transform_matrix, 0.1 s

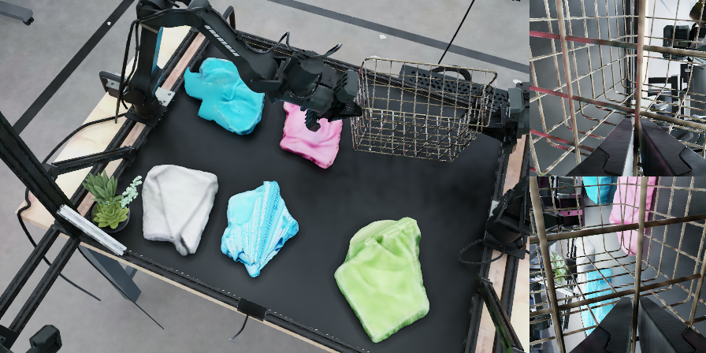R 164 -320 155, -21 92 -33, 19 -30 -94, 3. L 98 -70 158, 32 -87 -39, 1 -41 91, 3. Camera -595 -131 991, 47 20 -86, 39 -92 0
right matrix: 0.960 0.186 -0.210 0.164 0.259 -0.298 0.919 -0.320 0.108 -0.936 -0.334 0.155; gripper: 0.003
left matrix: 0.948 0.006 0.318 0.098 0.293 -0.406 -0.866 -0.070 0.124 0.914 -0.386 0.158; gripper: 0.003

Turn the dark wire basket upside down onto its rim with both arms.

right matrix: 0.976 -0.123 -0.178 0.168 0.130 -0.324 0.937 -0.318 -0.173 -0.938 -0.300 0.165; gripper: 0.000
left matrix: 0.929 0.255 0.269 0.117 0.343 -0.321 -0.883 -0.064 -0.138 0.912 -0.386 0.169; gripper: 0.000
